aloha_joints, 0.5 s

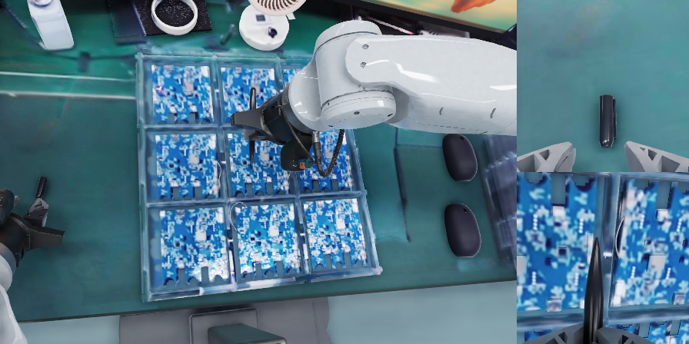R joints 5 -64 -15 -105 -9 -14 60, 385 41 138, 12 23 -97, -6 97 22, 9. L joints 125 -75 -129 -126 7 48 -47, 295 400 55, 64 -2 -76, -14 -99 -9, 26. Camera 137 183 722, 29 -23 -93, -7 -97 22
[2.188, -1.308, -2.243, -2.199, 0.123, 0.842, -0.828, 0.32, 0.094, -1.119, -0.259, -1.826, -0.156, -0.237, 1.054, 0.11]

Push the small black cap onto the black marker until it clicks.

[2.115, -1.300, -2.165, -2.107, 0.148, 0.816, -0.783, 0.33, 0.094, -1.119, -0.259, -1.826, -0.156, -0.237, 1.054, 0.00]
